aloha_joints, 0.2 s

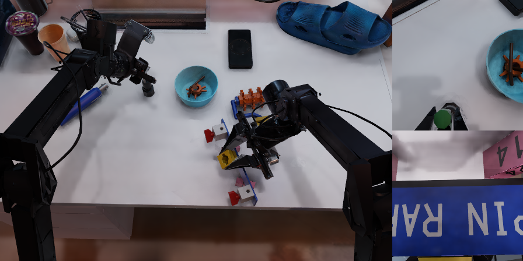R joints 18 122 94 -63 -52 86, 334 -39 82, -29 73 -62, -93 -37 0, 34. L joints -9 126 108 -33 15 19, 569 181 118, 56 -36 -75, -53 -85 1, 12. Camera 17 -3 843, 46 5 -89, 5 -100 -3
[-0.155, 2.198, 1.892, -0.570, 0.270, 0.329, 0.14, 0.311, 2.136, 1.636, -1.094, -0.905, 1.497, 0.39]

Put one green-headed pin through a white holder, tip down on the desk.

[-0.156, 2.185, 1.908, -0.592, 0.263, 0.323, 0.03, 0.311, 2.136, 1.636, -1.094, -0.905, 1.497, 0.26]
